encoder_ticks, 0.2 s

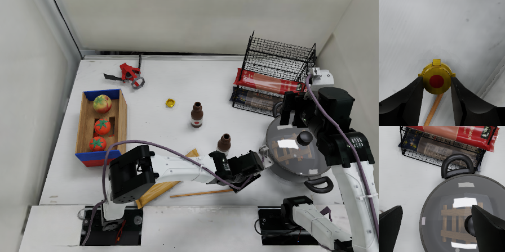R joints 9 52 68 -46 6 2, 271 -281 298, 87 1 -49, 3 -100 3, 79. L joints -76 111 80 -27 -9 -12, 127 -133 61, 27 -48 -84, -88 -48 -1, 32. Camera -155 46 951, 49 -1 -87, 0 -100 1
2146,2635,2822,1529,2121,2070,79,1180,3311,2955,1742,1942,1913,32

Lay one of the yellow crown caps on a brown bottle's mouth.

2146,2635,2822,1529,2121,2070,80,1176,3291,2972,1726,1947,1911,27
